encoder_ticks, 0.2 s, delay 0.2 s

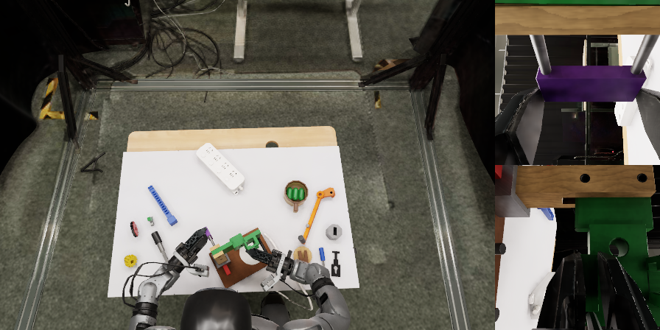R joints -22 -33 39 35 -86 -38 -57, 226 -45 135, 38 92 0, 0 0 100, 12. L joints -2 29 -5 11 79 -37 28, 278 86 161, 74 -67 0, -1 -1 -100, 68. Camera 65 -42 1196, 38 0 -92, -3 -100 -1
1800,1674,2496,2448,1069,1613,1399,12,2022,2383,1990,2170,2951,1621,2366,68

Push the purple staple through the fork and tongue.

1800,1674,2496,2448,1069,1612,1398,0,2048,2377,1986,2142,2955,1631,2364,27
